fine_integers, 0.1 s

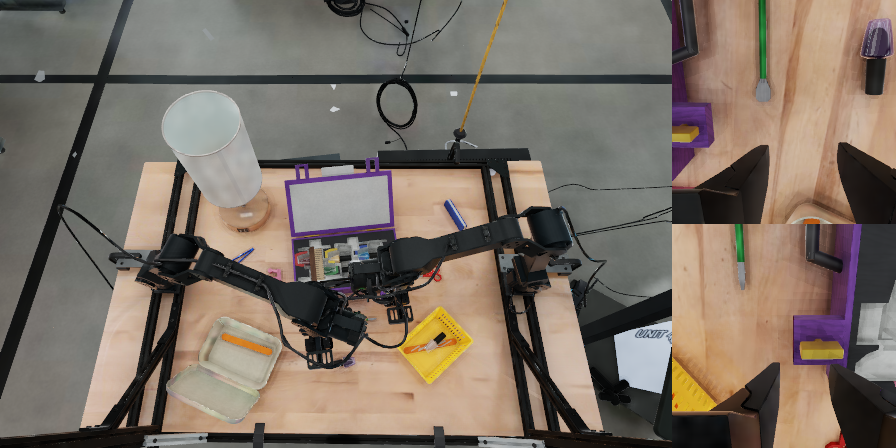R -42 -119 91, 0 0 -100, 99 12 0, 24. L -138 54 102, 0 -4 -100, -99 -13 0, 35. Camera -299 4 1055, 41 1 -91, 1 -100 -1
-4192,-11923,9062,20823,23514,67,2402,-13795,5393,10193,23394,-20539,483,3455

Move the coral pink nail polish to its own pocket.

-2673,-10029,9165,20797,23558,150,2366,-15626,3337,10274,23340,-20522,529,3512
